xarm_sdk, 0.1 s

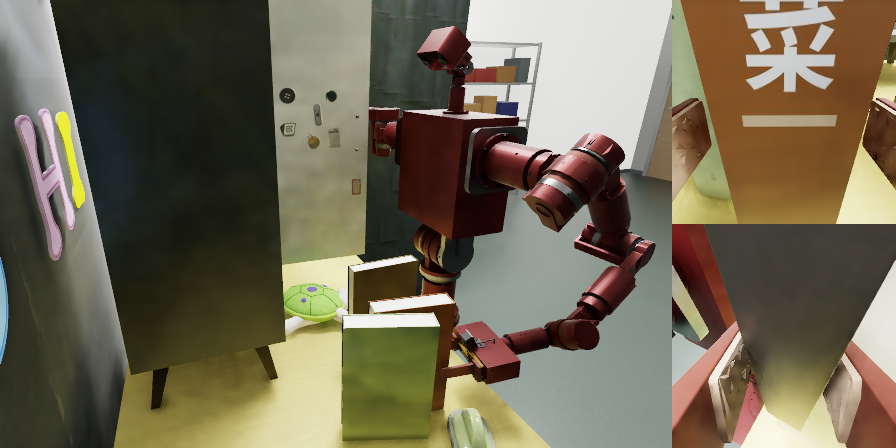R 207 -212 533, -41 79 -45, 89 46 0, 27. L 233 348 114, 98 -15 -9, -15 -99 0, 68. Camera 680 926 677, -32 -88 -34, -94 34 0
right.set_servo_cartesian([207.2, -211.6, 533.1, 179.7, -63.1, 117.4])
right.set_gripper_position(313)
left.set_servo_cartesian([233.3, 347.7, 113.6, 178.5, -84.7, -7.0])
left.set_gripper_position(781)

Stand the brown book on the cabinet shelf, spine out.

right.set_servo_cartesian([207.1, -211.8, 533.2, 179.6, -63.2, 117.5])
right.set_gripper_position(0)
left.set_servo_cartesian([245.7, 345.9, 110.7, 177.4, -85.0, -6.1])
left.set_gripper_position(717)
